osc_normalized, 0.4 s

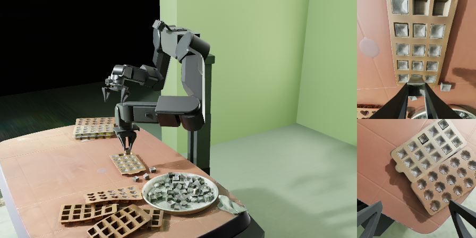R 408 -204 151, 32 33 -89, 71 -70 0, 99. L 444 291 97, -1 3 -100, -99 -13 0, 22. Base. Camera 749 1872 810, -30 -89 -34, -95 32 0

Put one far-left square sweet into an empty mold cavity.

[0.000, 0.000, 0.000, 0.000, 0.000, 0.000, -0.98, 0.063, -0.556, -0.093, -0.045, -0.024, -0.060, 0.68, 0.000, 0.000, 0.000]
